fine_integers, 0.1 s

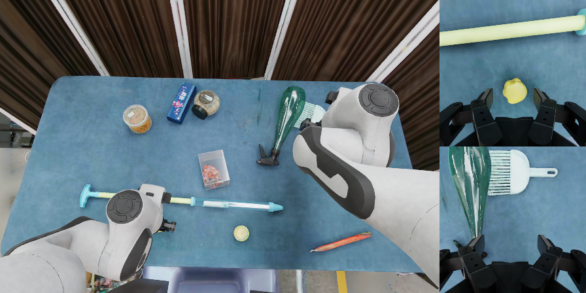R 583 -297 162, 20 -5 -98, -28 -96 -1, 76. L 281 177 33, -5 1 -100, -8 -100 0, 58. Camera 250 -14 865, 36 2 -93, 10 -100 1
58306,-29750,16155,30678,-4443,3234,7624,28062,17699,3280,-31324,1282,861,5784

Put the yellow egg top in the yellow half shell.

58289,-29749,16160,30677,-4440,3233,7643,28059,17376,2624,-31417,1135,1133,1658
